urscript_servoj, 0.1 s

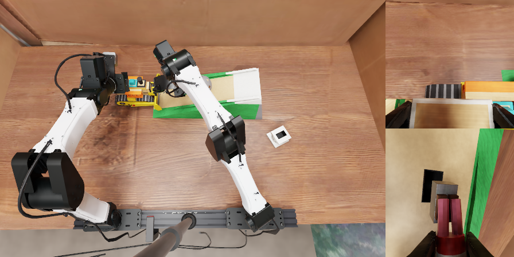R joints 32 147 150 -80 13 -71, 484 -1 113, 34 -7 -94, 92 21 32, 22. L joints -2 102 74 -17 0 0, 492 241 155, 71 -2 -71, -2 -100 1, 63. Camera 53 -33 850, 33 0 -95, -1 -100 0
servoj([0.5507, 2.5633, 2.6127, -1.4036, 0.2294, -1.2390]) # right
rq_move(191) # right
servoj([-0.0306, 1.7851, 1.2960, -0.3012, -0.0056, -0.0018]) # left
rq_move(71) # left

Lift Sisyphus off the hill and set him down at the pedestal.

servoj([0.5629, 2.4898, 2.5425, -1.3601, 0.2667, -1.2459]) # right
rq_move(255) # right
servoj([-0.0687, 1.7925, 1.2913, -0.3149, -0.0074, -0.0297]) # left
rq_move(192) # left
